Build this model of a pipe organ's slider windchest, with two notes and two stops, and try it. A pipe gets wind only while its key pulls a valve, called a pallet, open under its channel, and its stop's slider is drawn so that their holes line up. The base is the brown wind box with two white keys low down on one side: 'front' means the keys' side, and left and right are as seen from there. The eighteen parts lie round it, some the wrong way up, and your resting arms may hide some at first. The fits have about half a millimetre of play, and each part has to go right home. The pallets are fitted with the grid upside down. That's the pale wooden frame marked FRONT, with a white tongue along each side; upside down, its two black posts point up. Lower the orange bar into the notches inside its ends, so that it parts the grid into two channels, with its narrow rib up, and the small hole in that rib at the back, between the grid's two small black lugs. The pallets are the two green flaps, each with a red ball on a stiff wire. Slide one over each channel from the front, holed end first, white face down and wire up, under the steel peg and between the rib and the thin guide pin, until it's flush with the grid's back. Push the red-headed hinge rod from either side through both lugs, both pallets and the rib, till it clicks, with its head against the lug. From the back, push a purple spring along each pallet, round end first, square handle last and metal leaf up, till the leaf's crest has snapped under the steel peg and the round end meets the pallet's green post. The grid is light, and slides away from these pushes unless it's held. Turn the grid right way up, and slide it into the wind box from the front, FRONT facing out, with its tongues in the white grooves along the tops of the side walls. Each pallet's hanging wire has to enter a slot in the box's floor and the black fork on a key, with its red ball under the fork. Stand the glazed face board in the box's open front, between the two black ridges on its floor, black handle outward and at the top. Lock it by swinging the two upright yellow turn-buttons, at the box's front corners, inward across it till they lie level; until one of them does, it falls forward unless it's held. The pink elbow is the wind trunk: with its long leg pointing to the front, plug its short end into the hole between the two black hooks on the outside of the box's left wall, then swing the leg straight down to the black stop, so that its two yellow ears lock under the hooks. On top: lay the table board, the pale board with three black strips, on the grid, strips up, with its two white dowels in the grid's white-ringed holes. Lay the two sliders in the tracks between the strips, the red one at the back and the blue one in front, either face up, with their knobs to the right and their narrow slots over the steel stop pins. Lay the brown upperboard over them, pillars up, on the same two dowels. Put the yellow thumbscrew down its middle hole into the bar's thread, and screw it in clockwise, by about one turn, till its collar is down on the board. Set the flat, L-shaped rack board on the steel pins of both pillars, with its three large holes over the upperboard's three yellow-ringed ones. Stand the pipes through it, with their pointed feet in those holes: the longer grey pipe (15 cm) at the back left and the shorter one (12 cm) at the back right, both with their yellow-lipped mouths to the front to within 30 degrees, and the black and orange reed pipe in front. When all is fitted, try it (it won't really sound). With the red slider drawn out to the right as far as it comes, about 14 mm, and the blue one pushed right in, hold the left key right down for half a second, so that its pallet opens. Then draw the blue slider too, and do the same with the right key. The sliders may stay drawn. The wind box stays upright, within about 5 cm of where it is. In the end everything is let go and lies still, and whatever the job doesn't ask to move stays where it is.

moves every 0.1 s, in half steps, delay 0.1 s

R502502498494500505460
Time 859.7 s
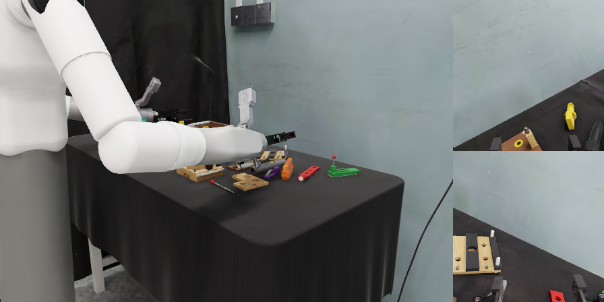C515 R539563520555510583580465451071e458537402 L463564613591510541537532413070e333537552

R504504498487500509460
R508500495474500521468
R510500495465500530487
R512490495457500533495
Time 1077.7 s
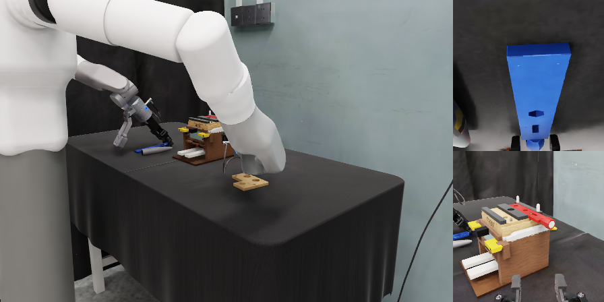C515 R503559516484502599599498516035e488499405 L444588601548578540437498578031e342500584

L500504500500502500469
L498502500500500500480
L498502500500500500483
L498502500500500500483
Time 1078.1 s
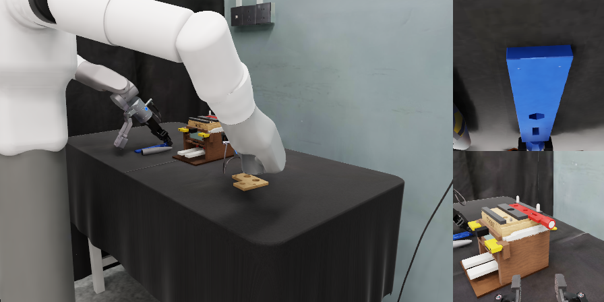C515 R503559516484502599599498516035e488499405 L444588601548578540437499578017e342500584

L498502500500500500483
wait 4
L500480500
L500458500
L515424492498514498490
L526404481496528498490
L547390467496540498490
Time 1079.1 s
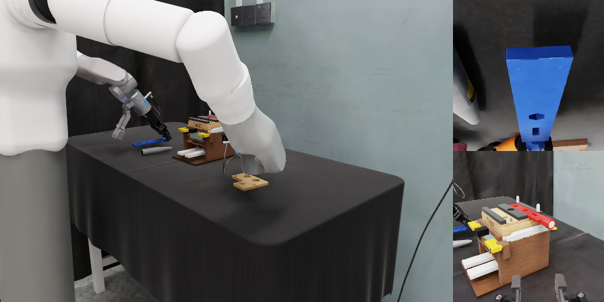C515 R503559516484502599599498516035e488499405 L445578598550580533446500584018e340495585

L565386449494548499490
L580394435492552499490
L589404426492556499490
L587422425494554499490
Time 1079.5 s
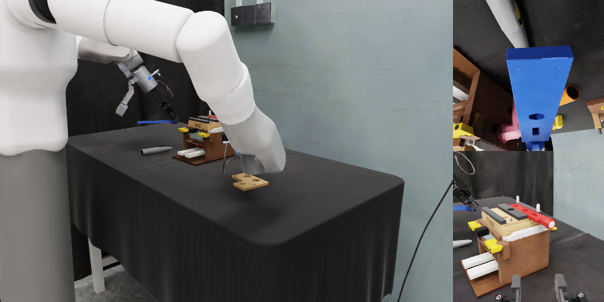C515 R503559516484502599599498516035e488499405 L459560583557582505482506598018e345488587

L583434429494550499490
L583448425492550501490
L585454425492550501490
L586462419492554501490
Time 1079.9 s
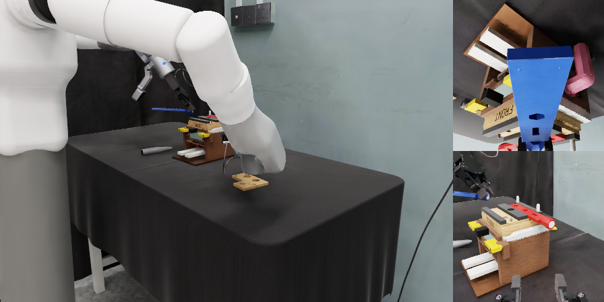C515 R503559516484502599599498516035e488499405 L474550567553582479519513597018e362483586

L588468417492558501490
L585482423492556503490
L579494430494554503490
L561514447496544500490
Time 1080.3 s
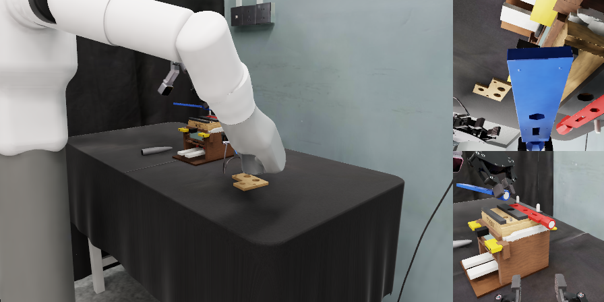C515 R503559516484502599599498516035e488499405 L490546550537580453557521579018e386479577

L546528463496536500490
L528536481498524502490
L519536490500514502490
L508520497500506500490
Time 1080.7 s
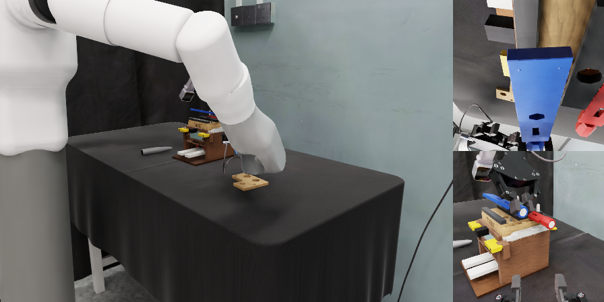C515 R503559516484502599599498516035e488499405 L495552545527579445571522567018e401481566

L504506500
L504498500
L502496500
L502496498
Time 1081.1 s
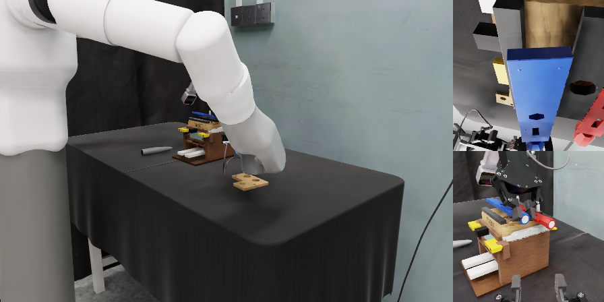C515 R503559516484502599599498516035e488499405 L496554545526579445572523566018e404483563

L502496498
L502496500
hold
hold
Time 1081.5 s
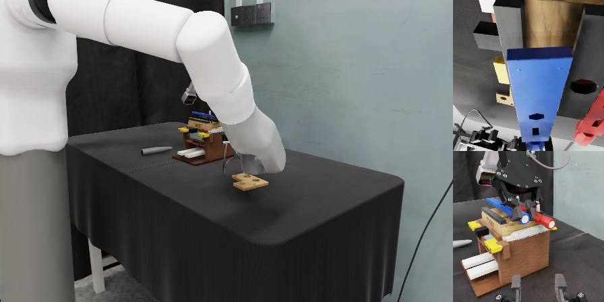C515 R503559516484502599599498516035e488499405 L496553545526579445572522566018e404483563

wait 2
L502504500
L502510502
L500514500
L500514498
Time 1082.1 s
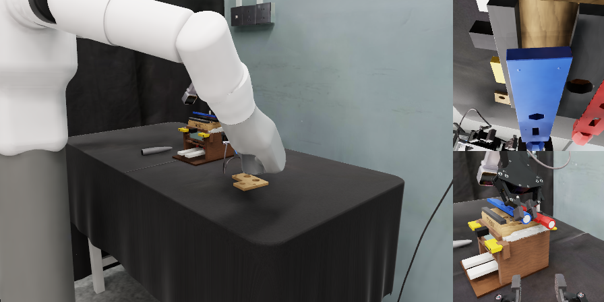C515 R503559516484502599599498516035e488499405 L497554545526579445572522566018e404483562

L500512498
L500510498
L498510500
L498510498
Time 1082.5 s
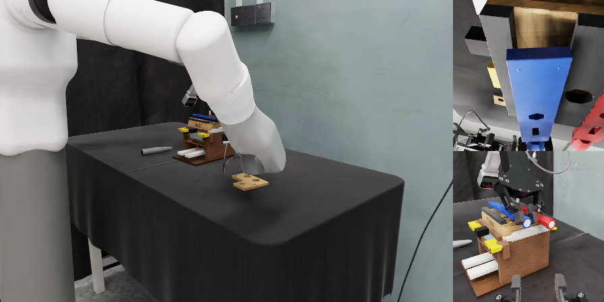C515 R503559516484502599599498516035e488499405 L497556545526579445572522566018e405484561

L500508500
L502506502
L502506500506500495490
L500506500511500489490
